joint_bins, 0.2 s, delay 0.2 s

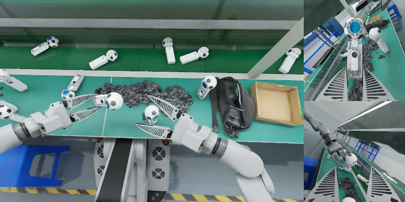R joints -115 -52 7 -103 30 37 50, 406 -140 266, 44 90 -5, 81 -37 45, 96. L joints 108 68 9 -125 -7 -2 -15, 472 78 183, 60 -70 -38, -73 -28 -63, 43. Camera 237 -184 766, 39 4 -92, 4 -100 -3

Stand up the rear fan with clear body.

128 128 128 128 128 128 128 202 120 118 140 136 141 118 132 0
